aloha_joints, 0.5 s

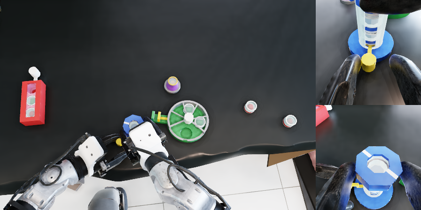R joints -13 -13 47 -21 23 41 -25, 266 62 82, 73 52 -44, 57 -82 -1, 47. L joints 3 41 -32 8 -25 -13 -23, 235 98 22, 59 -69 -42, -75 -66 1, 32. Camera 91 -8 723, 35 3 -94, 9 -100 0
[0.055, 0.717, -0.560, 0.144, -0.428, -0.230, -0.407, 0.46, -0.220, -0.228, 0.824, -0.360, 0.409, 0.712, -0.428, 0.67]

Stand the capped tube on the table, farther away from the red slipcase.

[0.117, 0.786, -0.531, 0.064, -0.462, -0.224, -0.399, 0.47, -0.222, -0.230, 0.823, -0.363, 0.421, 0.717, -0.421, 0.03]
